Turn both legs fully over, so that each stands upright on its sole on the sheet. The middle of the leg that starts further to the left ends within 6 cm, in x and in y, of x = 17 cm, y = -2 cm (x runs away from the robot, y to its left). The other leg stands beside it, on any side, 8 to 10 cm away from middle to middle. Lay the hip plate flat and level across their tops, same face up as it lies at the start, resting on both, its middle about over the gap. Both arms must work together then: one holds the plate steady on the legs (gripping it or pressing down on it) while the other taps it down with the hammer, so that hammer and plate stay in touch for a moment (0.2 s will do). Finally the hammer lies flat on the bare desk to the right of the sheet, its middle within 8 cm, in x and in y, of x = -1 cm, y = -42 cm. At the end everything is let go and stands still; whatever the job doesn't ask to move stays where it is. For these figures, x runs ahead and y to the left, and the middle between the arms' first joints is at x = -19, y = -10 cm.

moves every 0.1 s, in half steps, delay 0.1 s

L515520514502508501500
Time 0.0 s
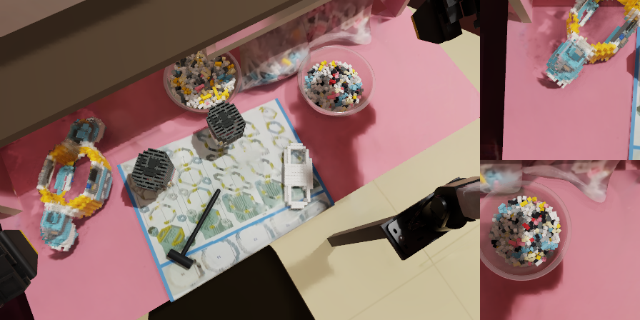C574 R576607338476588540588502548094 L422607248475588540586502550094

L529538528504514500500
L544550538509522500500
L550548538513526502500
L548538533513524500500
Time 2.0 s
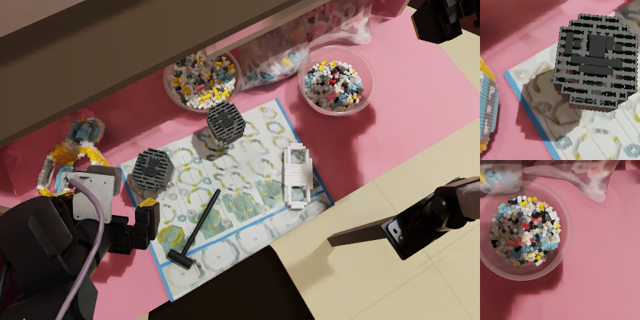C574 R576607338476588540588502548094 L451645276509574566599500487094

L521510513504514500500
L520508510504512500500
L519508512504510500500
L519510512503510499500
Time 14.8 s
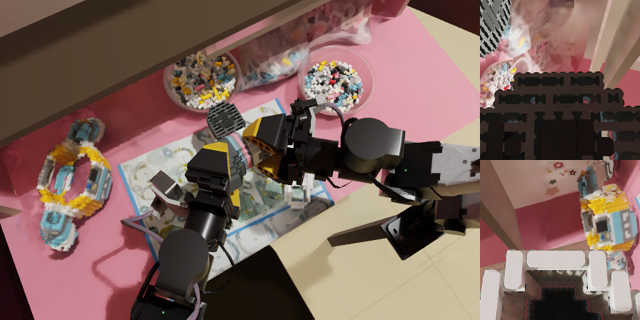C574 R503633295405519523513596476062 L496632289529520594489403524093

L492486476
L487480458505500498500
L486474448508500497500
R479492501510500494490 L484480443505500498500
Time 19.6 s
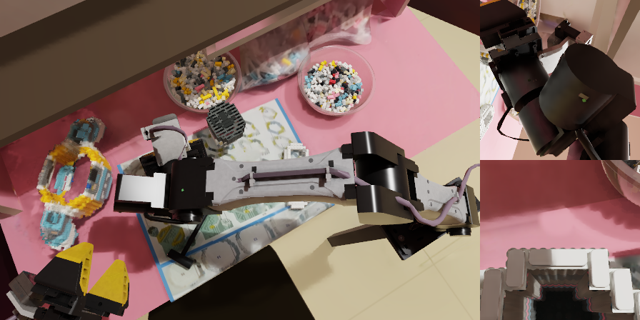C574 R467664303477569568595501531062 L453627252528519594489403523093

R504506500
R503506499
R501506498
R502506496
R501506498
R501506498
R501504498
R501504498
R501504498
R501504498
R501504498
R500502500498500499526
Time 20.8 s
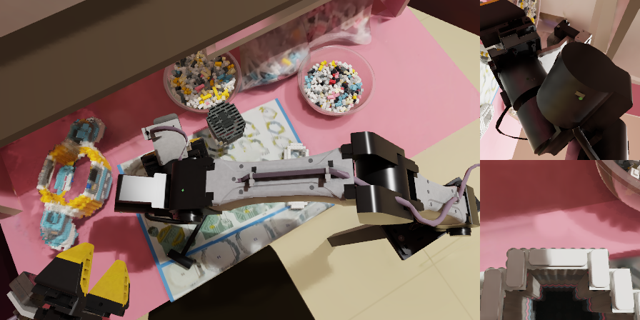C574 R468664304477569569595500531062 L453627252528519594488403523093

R500500500498500499526
R496498500499500502517
R491486500
R489464490500500509500
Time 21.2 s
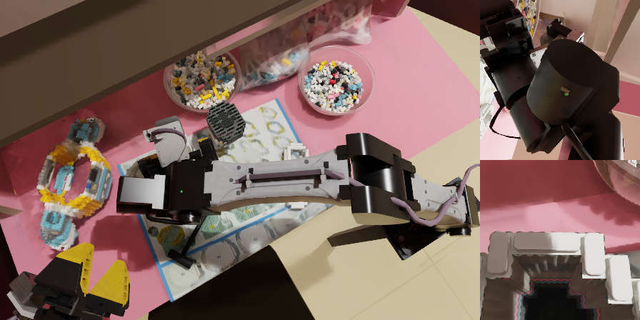C574 R469667304480570569595497531086 L453627252528519594488403523093

R487444480498500513500
R484414465498500517500
R475384452498500526500
R492374445499496524500
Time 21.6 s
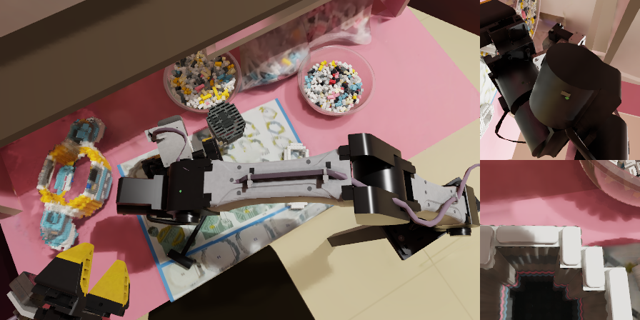C574 R471664302484571569595493530086 L453627252528519594488403523093

R516374445499496520500
R536388469498494517500
R542398487499492520500
R544418502497490519500
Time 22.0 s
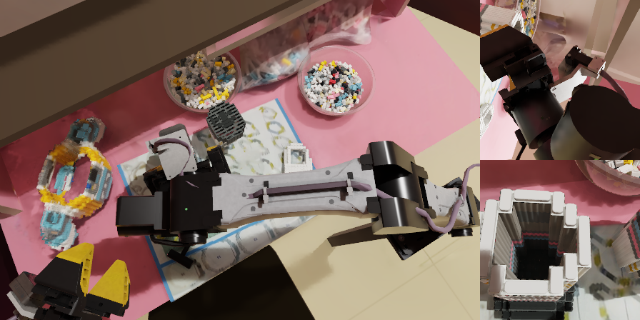C574 R477655296482571568594493532086 L453627252528519594488403523093

R544436506497486514500
R547448505496482512500
R551450510495482511500
R555448516495480511500
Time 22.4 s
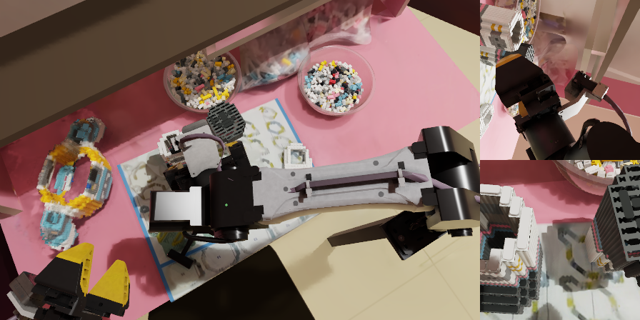C574 R485654296477571567593494537086 L453627252528519594488403523093

R549448513495480511500
R534448508495482511500
R525452504495484511500
R519456503496486512500
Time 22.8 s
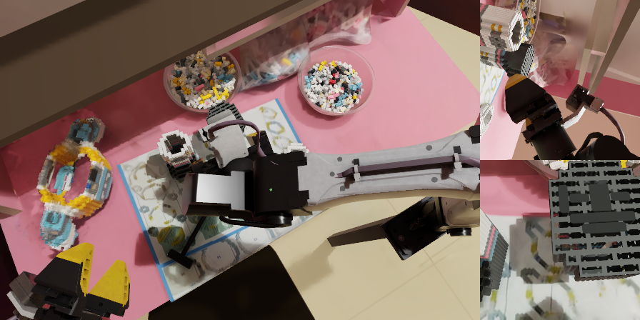C574 R494653299473572564590495544086 L453627252528519594488403523093

R518458504496488512500
R512454504496490513500
R508454502497492514500
R504454500496492516500
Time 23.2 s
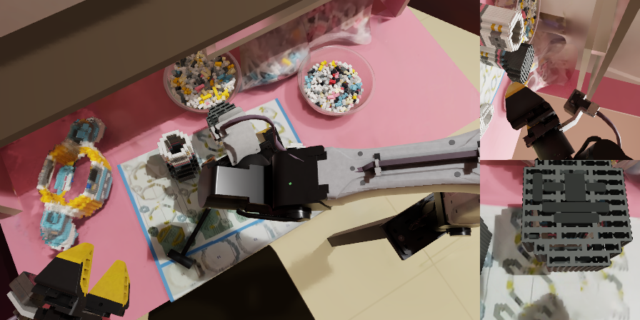C574 R499654300472574562588493547086 L453627252528519594488403523093

R504454500496492516500
R505454503496494516500
R503454504496494516500
R497454501498494517500
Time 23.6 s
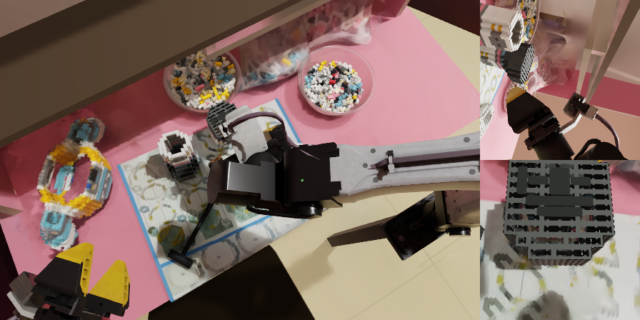C574 R502654300471574561587494549086 L453627252528519594488403523093

R494454499499494515500
R492456498499496515500
R490454497498496517500
R490454497498496517500
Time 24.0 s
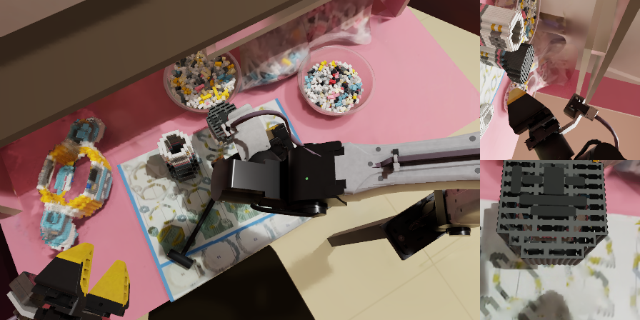C574 R503654301471574560587494550086 L453627252528519594488403523093

R490454497498496517500
R491460500498498513500
R494478499498498508500
R494490499
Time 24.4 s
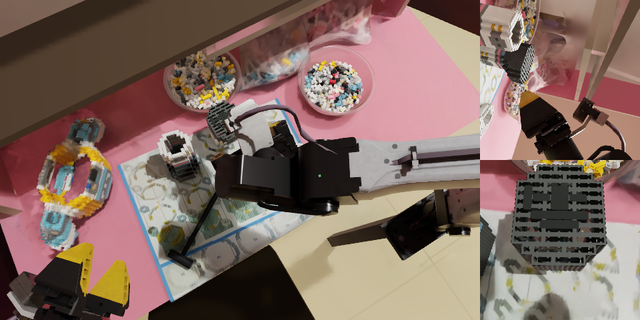C574 R502649301466573560586499551086 L453627252528519594488403523093

R494494499
R496492500
R497492501
R497492501
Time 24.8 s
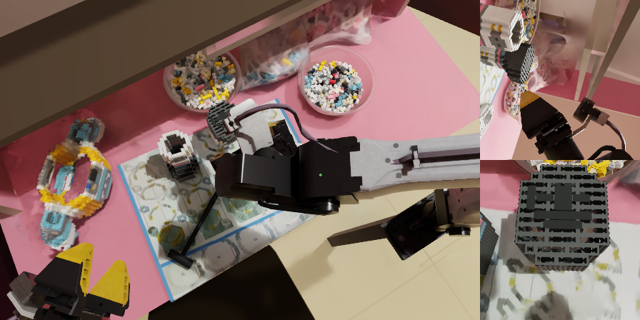C574 R502649300465573559586500551086 L453627252528519594488403523093

R497494501
R497496501
R497496501
R497496501
R497496501
R497496501
R497496501
hold
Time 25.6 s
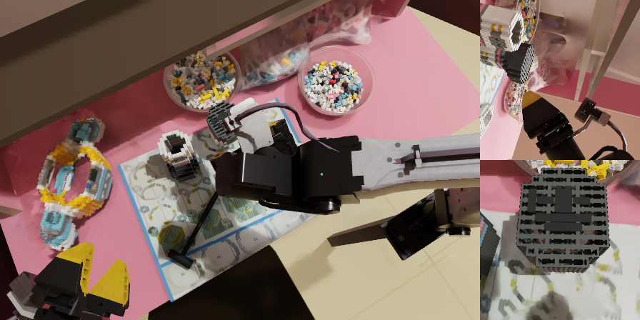C574 R501648300465573559586500551086 L453627252528519594488403523093

hold
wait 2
R489518521501502498496
R478532540
R476546548500504496500
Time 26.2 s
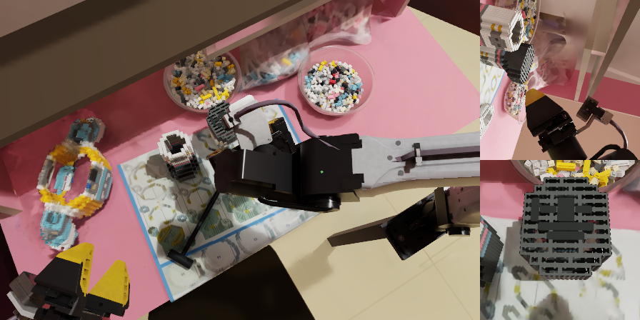C574 R500647303463571560586503550084 L453627252528519594488403523093

R486554529499500488500
R489558517497498487500
R487552513497496492500
R489554517498498490500
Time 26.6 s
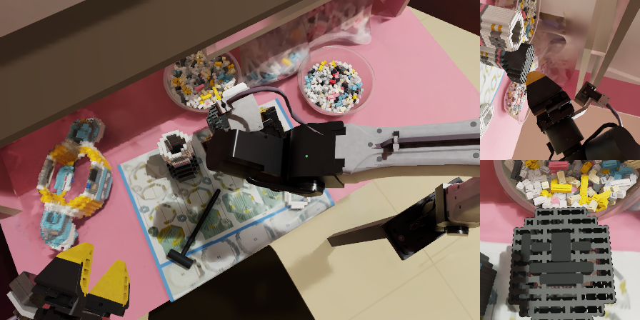C574 R497650309463570561587504548083 L453627252528519594488403523093

R495558515497498487500
R498552508497498487500
R497548505496498489500
R496546504498498490500
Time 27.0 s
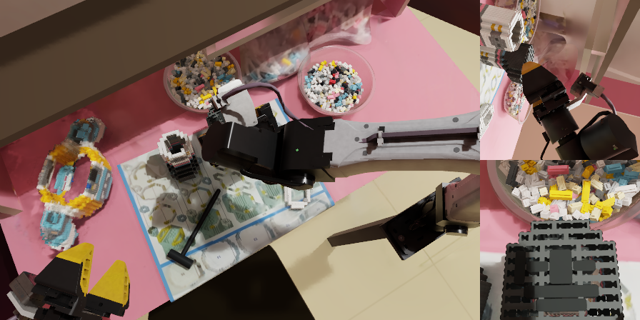C574 R495653312464571561588503548083 L453627252528519594488403523093

R495548506498498490500
R496548507498498490500
R498546508498498490500
R500544504496498489500
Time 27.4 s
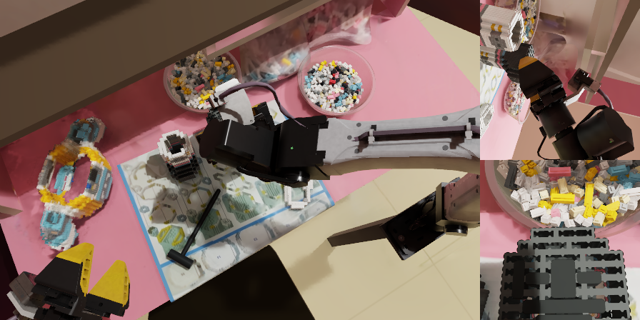C574 R494655313464570561588503548083 L453627252528519594488403523093

R503542499496498489500
R502538496496498491500
R502536496497498492500
R502534496497498492500
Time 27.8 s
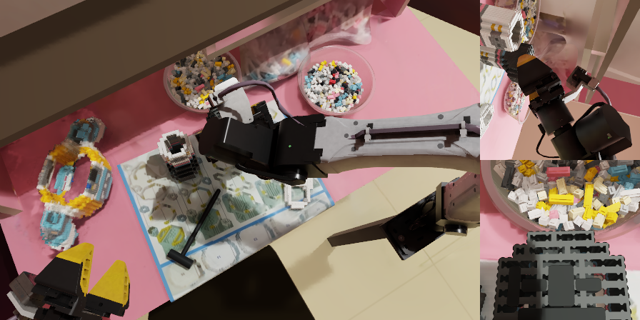C574 R494656314464571561587503548083 L453627252528519594488403523093

R504536496498498490500
R504532496497498492500
R506522496498498495500
R505512498
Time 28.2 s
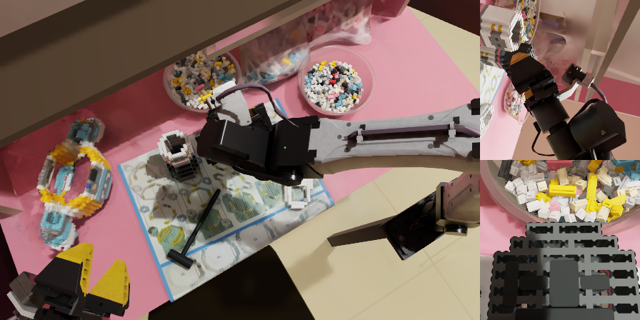C574 R493659314465572560587501549083 L453627252528519594488403523093

R505510498
R507510499
R507510499
R505508498
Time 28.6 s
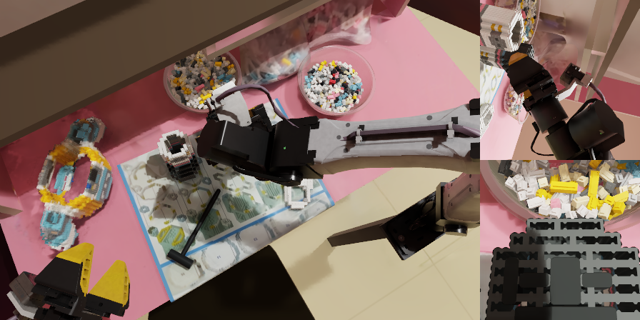C574 R494660314465572560587501550083 L453627252528519594488403523093

hold
hold
hold
R500500500500500500462 L505500503
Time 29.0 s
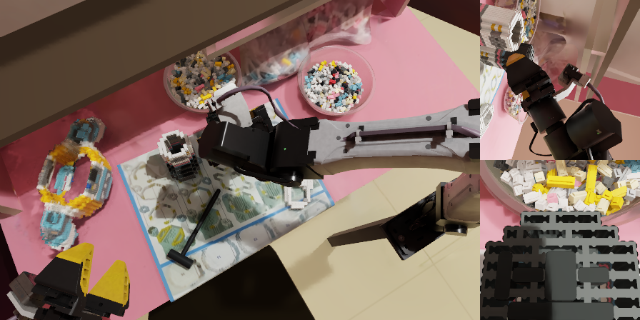C574 R494660313465572560587501550083 L453627252528519594488403523093

R500500500500500500462 L513500506
R500500500500500500483 L521502511
R500500500500500500484 L528512512496500494500
R500500500500500500484 L531526513493498487500
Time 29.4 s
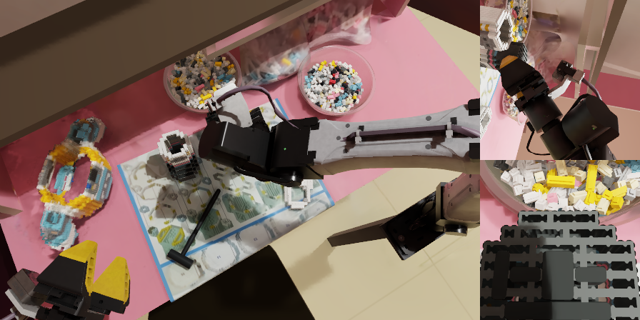C574 R494660313465572560587501550062 L455624253529517594494402519093

R500500500500500500484 L530534515492494485500
R497476496501500503490 L529534514491492487500
R495454493502500505490 L524534514489490486500
R503438486494502513490 L519534516488490487500
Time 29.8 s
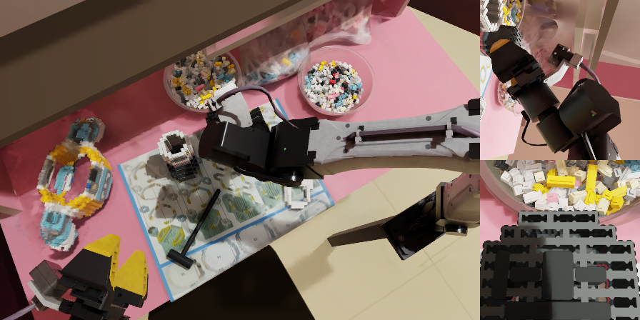C574 R494660313466573560587500550062 L463623255532516594494402518093

R508422479488504519490 L516534517490490488500
R507416477480506535490 L515534519491490491500
R501414476474508547490 L515536519490488493500
R504426473470508552490 L514534516490488493500
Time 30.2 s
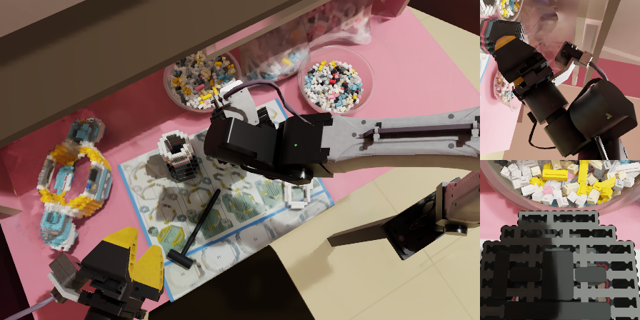C574 R497655311463575555587507548062 L469623258533516593492402519093

R509442473466510550490 L512534517492488494500
R511450474465510547490 L512534517493488496500
R509452473465508547490 L513536518493488496500
R507450472466508550490 L513534518493488496500
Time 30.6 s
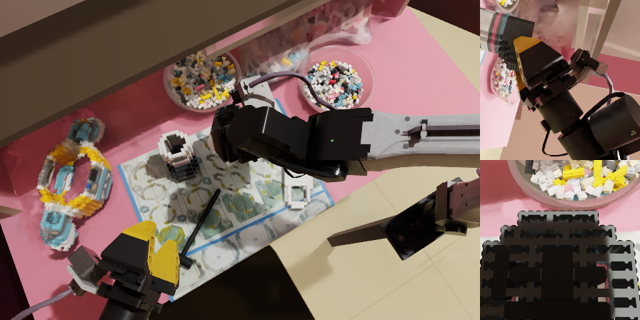C574 R498649307449573546585533541062 L474624260534516593491402520093

R509452473464508549490 L513534520493488496500
R512454472462508548490 L513536520490488497500
R512456472462508548490 L514540521488488496500
R510456471462508548490 L517542524490488497500
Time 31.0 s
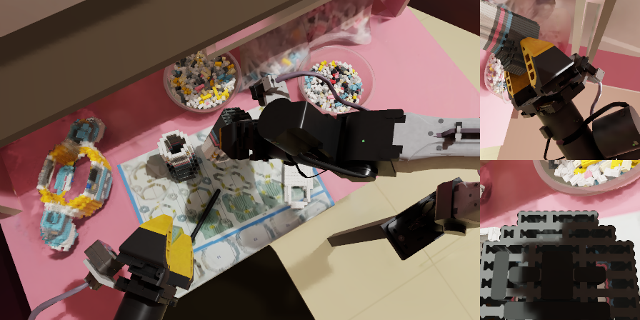C574 R500646304435566537576558530062 L479623262534515593490402519093

R510456471462506548490 L520538528492488498500
R513458470462506548490 L521546533489488499500
R513458470463506547490 L521548538487486500500
R513458469463506547490 L517550542488486501500
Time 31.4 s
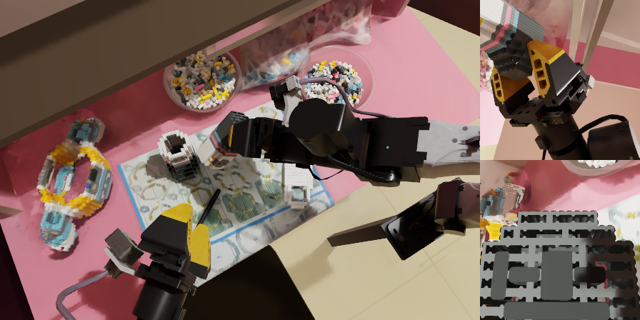C574 R501642301422555530561578516062 L486623266534514593489402518093

R514458471462506546490 L514544543490488502500
R517458470462506546490 L510540543490488502500
R517458470462506546490 L508536542491492500500
R518458469462506544490 L507526544496492500500
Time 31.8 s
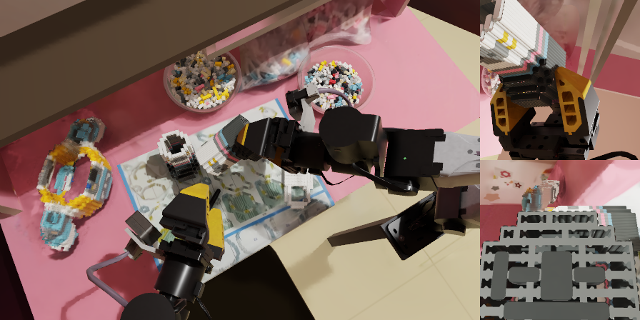C574 R504639297412540526542591500062 L490628273531518593489403522093

R517458466462504544490 L508516547
R517458466467502539490 L511510546
R515460461470500534490 L511502546
R511468470479498525490 L508500529
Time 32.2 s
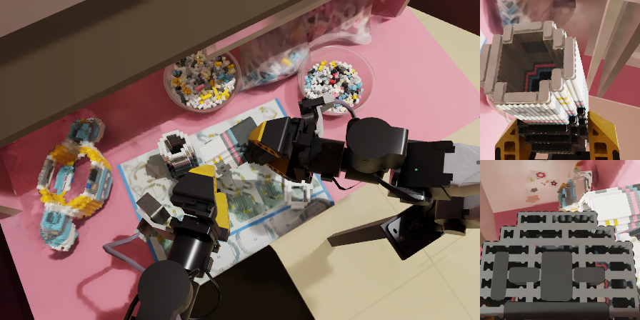C574 R507635295407526525522596483062 L492632281529520593489404524093

R505470480487498518490 L507502526
R502476487493498510490 L507500526
R500474487496498509490 L506500523
R499474488498498508490 L505504521
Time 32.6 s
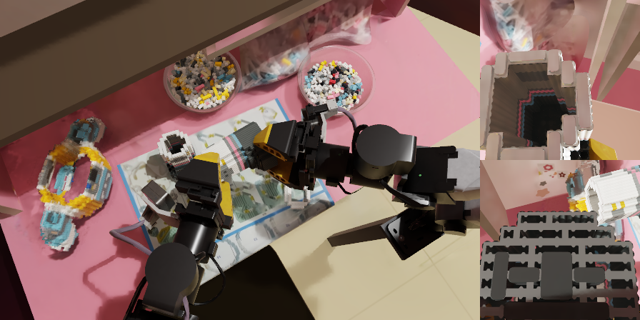C574 R508635293406522524517596477062 L493632285529520594489404524093

R499474488498498508490 L504502518
R501478494499498506490 L505500521
R499484497 L504500515
R498490499 L504500515
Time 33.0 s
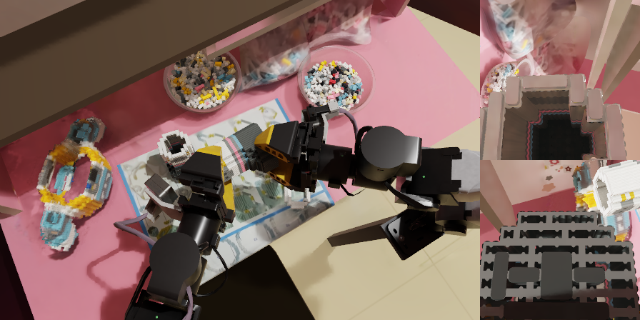C574 R508632291405520523514596476062 L494633288529520593489404524093

R498494499 L505500516
R498494499 L504502518
R498494499 L503500513
R496492498 L501500507
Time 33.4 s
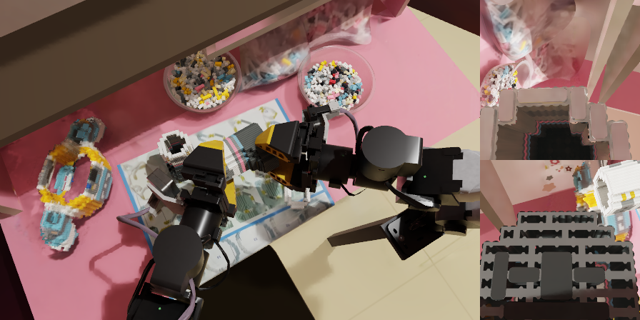C574 R508632291405520523515596476062 L494633290529520593489404524093

R496492498 L500498504
R498492499 L500498504
R497492501 L500498504
R497492501 L500498504
R497494501
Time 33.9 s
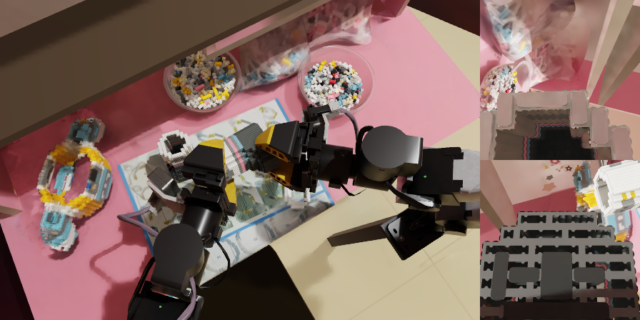C574 R508632291405520523514596476062 L494633290529520594489404524093

hold
hold
hold
L502500501500500500460
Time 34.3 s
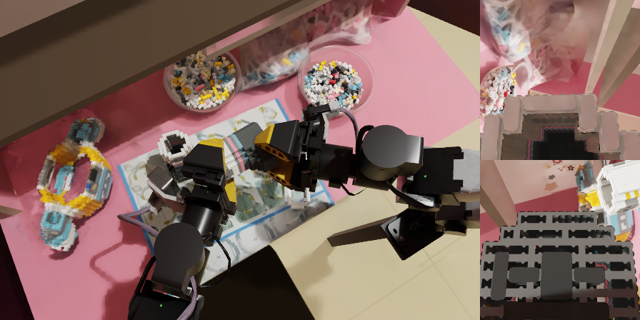C574 R508631291405520523514596476062 L494633291528520594489404524093

L502500501500500500460
L500500500500500500473
L501498498500502500483
L501498498500502500483
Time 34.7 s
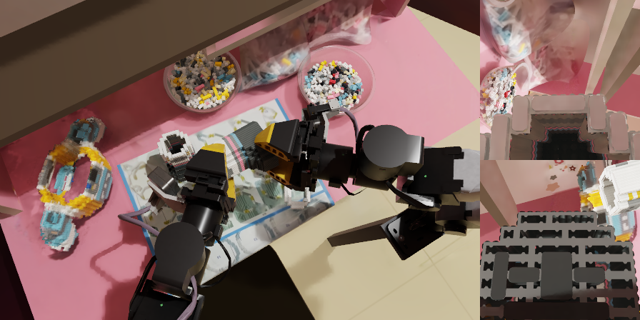C574 R508631292405519523513596476062 L494633291528520594489404524063

L501498498500502500483
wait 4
R500502500500500500533
R500502500500500500533
R500502500500500500521
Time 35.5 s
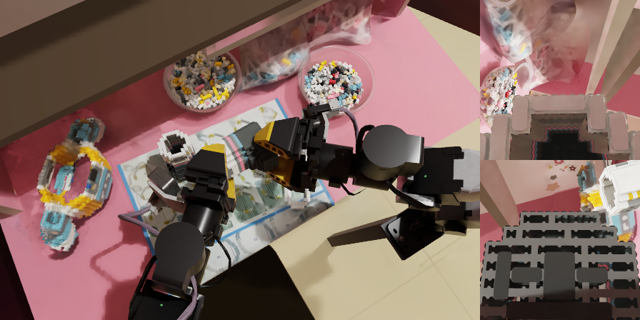C574 R508631292405519523513596476082 L494634291528520594489404524063

L500496500
L500496500
R500504500 L500496500
R500504500
R500504500
R519494494501500503500
R538482490502500505500
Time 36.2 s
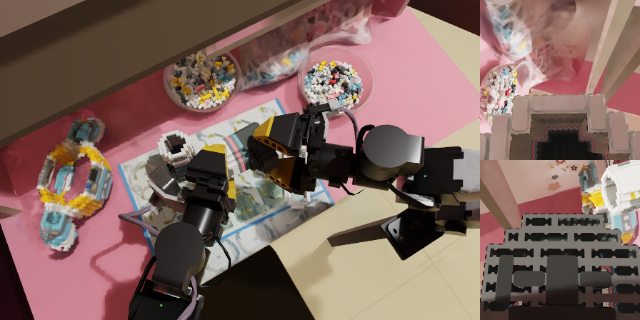C574 R508631292404518523513596476093 L495633291529520594489404524063

R564476485503500508500
R578482479
R580492479 L483494498503502513490
R578494483502500501500 L466488496505506525490
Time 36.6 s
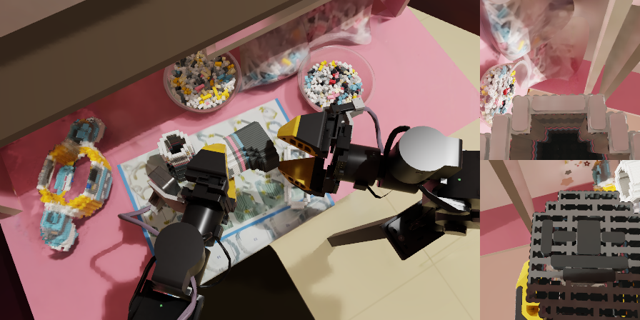C574 R517624289404514523509597477093 L495633291529520594489404524063

R560506492514500489500 L453490495502508537490
R543518499525498477500 L454494493500512545490
R530520508536496469500 L462500492498516548490
R525502513540492469500 L464502491497516550490
